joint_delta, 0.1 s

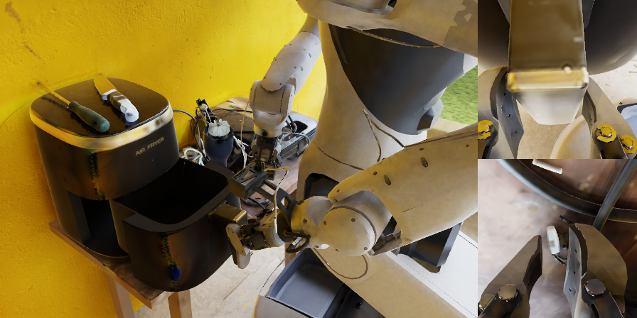R joints -24 -75 -30 -91 -40 -16 59, 286 -16 13, 6 3 -100, 93 37 7, 14. L joints 169 -92 -97 -120 86 -7 15, 125 302 129, 85 5 -52, 5 -100 0, 42. Camera -204 737 619, 52 -68 -52, -80 -61 0

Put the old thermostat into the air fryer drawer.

R498499498502499499498498 L500500500500500500500458
